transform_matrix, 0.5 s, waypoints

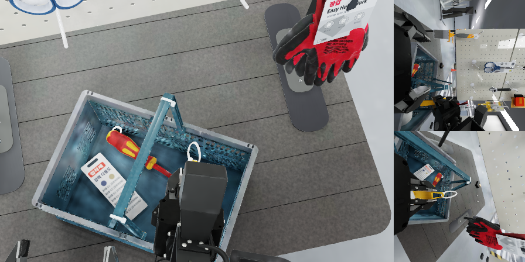R 470 -9 191, 73 -17 -66, -33 -94 -12, 20. L 437 163 212, 96 -28 9, -28 -96 -1, 107. Camera 327 11 858, 31 -7 -95, -22 -98 0
right matrix: 0.597 -0.325 0.733 0.470 -0.304 -0.938 -0.168 -0.009 0.742 -0.123 -0.659 0.191; gripper: 0.020
left matrix: -0.091 -0.278 0.956 0.437 0.018 -0.960 -0.278 0.163 0.996 -0.008 0.092 0.212; gripper: 0.107

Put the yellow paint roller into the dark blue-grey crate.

right matrix: 0.689 -0.407 0.599 0.483 -0.385 -0.907 -0.173 -0.015 0.613 -0.111 -0.782 0.135; gripper: 0.000
